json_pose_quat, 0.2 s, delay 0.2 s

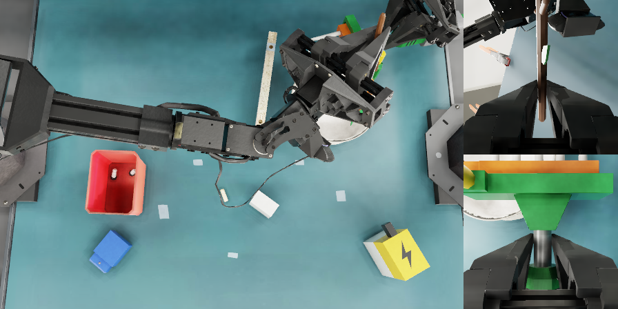R 198 -267 117, -35 55 -76, 93 28 -23, 16. L 94 -176 314, 69 -73 0, 69 65 -32, 4. Camera -158 7 791, 20 0 -98, 1 -100 0
{"right": {"position": [0.198, -0.267, 0.117], "rotation": [0.329, -0.591, -0.728, -0.108], "gripper": 0.016}, "left": {"position": [0.094, -0.176, 0.314], "rotation": [0.596, 0.172, 0.687, -0.380], "gripper": 0.004}}

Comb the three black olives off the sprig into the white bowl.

{"right": {"position": [0.232, -0.244, 0.108], "rotation": [0.393, -0.684, -0.608, -0.087], "gripper": 0.001}, "left": {"position": [0.088, -0.161, 0.290], "rotation": [0.467, 0.095, 0.762, -0.439], "gripper": 0.000}}
